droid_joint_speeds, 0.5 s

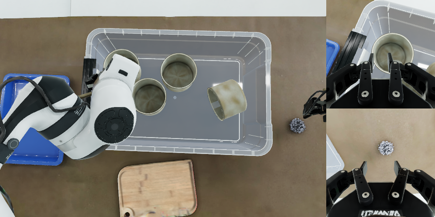R joints -10 9 0 -108 2 101 1, 521 -479 134, -25 7 -96, -18 -98 -3, 62. L joints -18 13 -15 -105 44 132 -72, 661 164 185, 52 25 -82, 32 -94 -8, 30. Camera 467 -14 861, 11 2 -99, 0 -100 -2

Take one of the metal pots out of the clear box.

[-0.02, 0.13, -0.01, -0.03, -0.01, 0.10, -0.03, 0.30, -0.21, 0.28, 0.08, 0.21, 0.39, -0.04, -0.50, 0.66]
